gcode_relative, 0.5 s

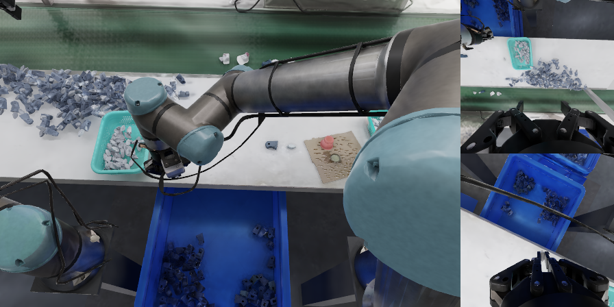R 225 154 60, 0 0 -100, -44 90 0, 13. L 368 455 425, 47 2 -88, -2 100 1, 88. Camera -118 -16 750, 51 3 -86, 4 -100 -1

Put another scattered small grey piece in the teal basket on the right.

T1 G91 G1 X-0.1 Y0.0 Z-1.5 A0.0 B0.0 C0.0 S0.1
T2 G91 G1 X0.0 Y0.0 Z0.0 A0.0 B0.0 C0.0 S87.6
